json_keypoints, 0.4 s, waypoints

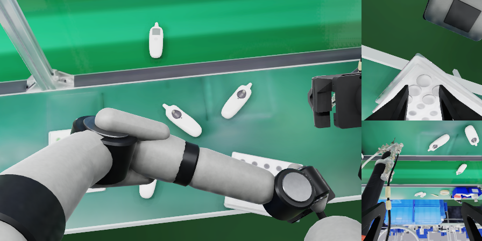R 278 -245 362, 56 2 -83, -2 100 0, 89. L 196 -228 56, 3 -1 -100, -37 93 -2, 36. Camera 11 20 860, 45 -4 -89, -10 -100 0
{"right": {"points": [210.8, -246.7, 461.2, 279.3, -299.4, 361.6, 276.7, -190.0, 362.1]}, "left": {"points": [192.1, -227.0, 175.8, 185.6, -201.8, 55.4, 206.5, -253.6, 56.3]}}

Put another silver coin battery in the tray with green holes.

{"right": {"points": [210.8, -246.7, 461.2, 279.3, -299.3, 361.6, 276.7, -190.1, 362.0]}, "left": {"points": [188.1, -229.0, 166.6, 181.6, -204.1, 46.0, 202.5, -257.0, 47.4]}}
